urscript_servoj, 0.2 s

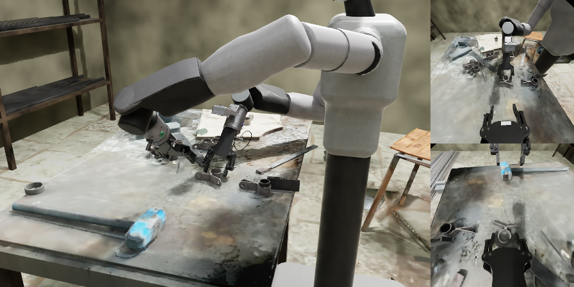R joints 20 9 -41 -95 -15 44 54, 373 144 27, 14 72 -68, 98 -18 1, 57. L joints -111 59 145 -65 -67 -28 -79, 415 320 136, -8 -70 -71, -99 11 0, 56. Camera 37 1234 565, 27 -89 -37, -96 -29 -1
servoj([0.3481, 0.1503, -0.7098, -1.6637, -0.2582, 0.7761, 0.9493]) # right
rq_move(47) # right
servoj([-1.9426, 1.0370, 2.5298, -1.1411, -1.1747, -0.4804, -1.3865]) # left
rq_move(54) # left

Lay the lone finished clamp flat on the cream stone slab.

servoj([0.3403, 0.1354, -0.7148, -1.6330, -0.2591, 0.7548, 0.9354]) # right
rq_move(65) # right
rq_move(51) # left
